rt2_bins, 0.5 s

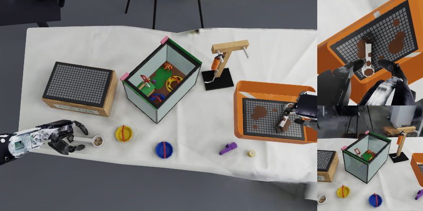R 428 -395 66, 14 13 -98, 45 88 18, 25, tips 20 2 148, 13 50 146, 0 30 93, -13 21 91, -33 33 92. L 295 240 15, 0 -81 -59, 100 0 0, 31, tips 19 7 148, 29 62 137, 28 31 78, 40 30 74, 52 31 72. Camera 143 -19 770, 37 5 -93, 12 -99 0

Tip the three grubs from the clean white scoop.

0 128 128 128 128 128 128 174 128 128 128 128 128 128 128 128 128 128 128 128 128 128 128 128 127 126 128 128 128 180 128 128 128 128 128 128 128 128 128 128 128 128 128 128 128
